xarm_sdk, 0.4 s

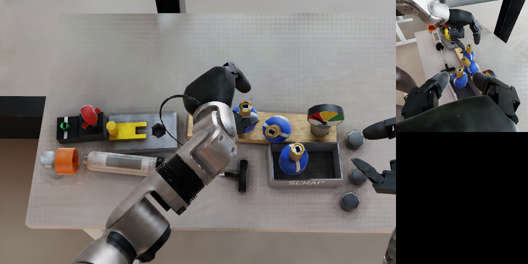R 269 -219 185, 39 82 -42, 90 -43 0, 37, tips -13 59 129, -14 105 127, -47 42 59. L 377 -59 111, 11 -63 -77, 99 17 0, 47, tips 9 57 125, 11 113 133, 45 42 56. Camera 8 -4 865, 39 4 -92, 2 -100 -3
right.set_servo_cartesian([269.5, -218.8, 185.3, 179.9, -65.0, 64.7])
right.set_gripper_position(332)
right.move_thumb(-12.7, 59.2, 129.5)
right.move_index(-13.5, 104.9, 126.5)
right.move_middle(-47.4, 42.1, 59.3)
left.set_servo_cartesian([377.5, -58.5, 111.5, 179.9, 39.5, 99.6])
left.set_gripper_position(415)
left.move_thumb(9.2, 56.9, 125.5)
left.move_index(10.6, 112.7, 133.4)
left.move_middle(45.1, 41.9, 55.6)

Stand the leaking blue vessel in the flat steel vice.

right.set_servo_cartesian([269.5, -218.8, 185.2, 179.9, -64.9, 64.8])
right.set_gripper_position(377)
right.move_thumb(-12.7, 59.3, 129.5)
right.move_index(-13.5, 104.7, 126.5)
left.set_servo_cartesian([378.1, -57.5, 97.2, 180.3, 39.5, 100.3])
left.set_gripper_position(386)
left.move_thumb(9.3, 56.4, 125.5)
left.move_index(10.7, 113.3, 133.5)
